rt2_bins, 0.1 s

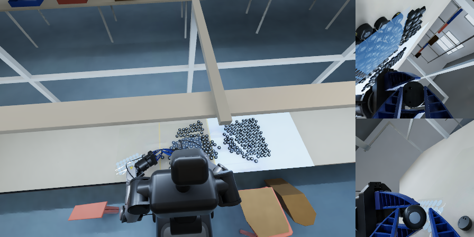R 335 118 132, 27 96 9, 66 -11 -75, 36. L 329 140 132, 61 -74 -28, 67 30 68, 24. Camera -95 21 1420, 49 -3 -87, -8 -100 -1

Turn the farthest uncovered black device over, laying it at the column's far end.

0 127 126 126 121 125 133 164 129 131 125 138 123 124 211
